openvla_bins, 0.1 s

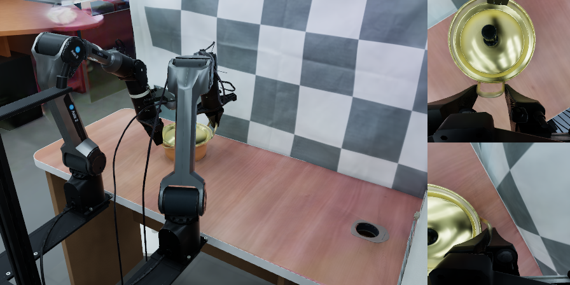R 2 -62 1314, 11 74 67, 88 -39 28, 7. L -175 -18 1241, 21 81 56, 45 42 -78, 54. Camera 666, 1 -88 -48

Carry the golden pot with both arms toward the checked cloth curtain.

130 123 123 128 131 129 0 128 121 125 128 131 130 114
